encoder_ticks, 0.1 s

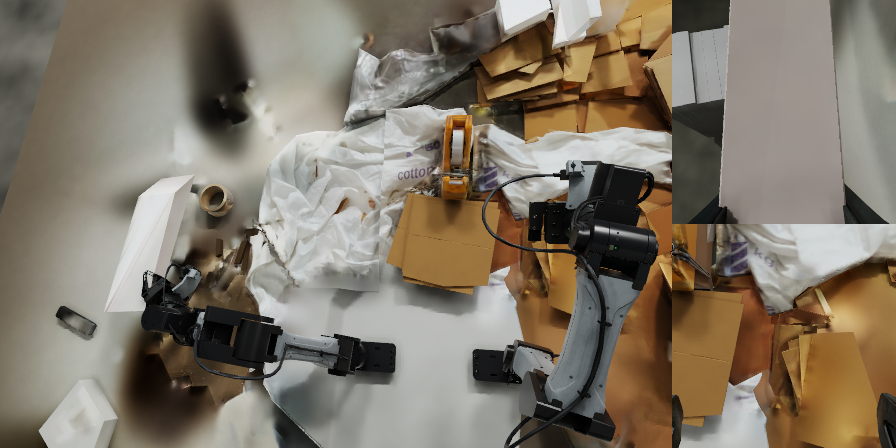R joints -13 76 99 -85 -6 -12, 267 -233 332, 47 1 -88, 0 -100 0, 98. L joints 83 114 59 43 33 103, 153 704 174, 64 75 -17, -19 -6 -98, 42. Camera 7 -14 1122, 29 24 -93, 7 -97 -23
1899,2913,3171,1076,1977,1915,98,2996,3347,2724,2538,2426,3214,42

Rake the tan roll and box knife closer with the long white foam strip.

1899,2913,3171,1076,1977,1915,98,3026,3385,2787,2531,2387,3207,0
